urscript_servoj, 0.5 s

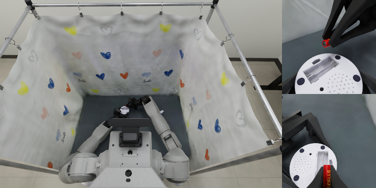R joints -21 -13 30 77 9 -12 68, 571 64 77, 0 85 -53, 100 0 0, 10. L joints -2 34 -32 -93 27 -2 9, 543 94 33, 75 -62 -24, -63 -78 2, 85. Camera -87 -35 1385, 52 -2 -86, -1 -100 2
servoj([-0.3593, -0.2327, 0.5296, 1.3510, 0.1495, -0.2136, 1.1941]) # right
rq_move(228) # right
servoj([-0.0360, 0.5910, -0.5621, -1.6315, 0.4699, -0.0317, 0.1569]) # left
rq_move(14) # left

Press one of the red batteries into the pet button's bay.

servoj([-0.3564, -0.2299, 0.5311, 1.3519, 0.1447, -0.2033, 1.1969]) # right
rq_move(255) # right
rq_move(128) # left
